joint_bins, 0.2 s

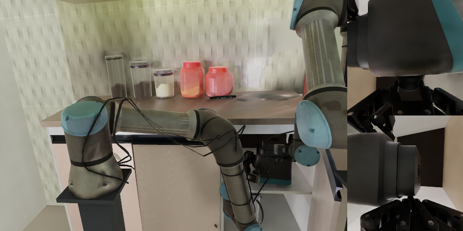R joints 81 -42 139 -79 89 -90, 505 -319 500, 94 -13 -32, 31 -4 95, 0. L joints 23 14 62 -257 -48 -79, 560 -152 408, 90 -43 2, 8 14 -99, 48. Camera -581 55 1019, 94 14 -31, 12 -99 -6

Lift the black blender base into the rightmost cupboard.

128 131 127 126 127 128 0 128 129 127 129 127 128 19
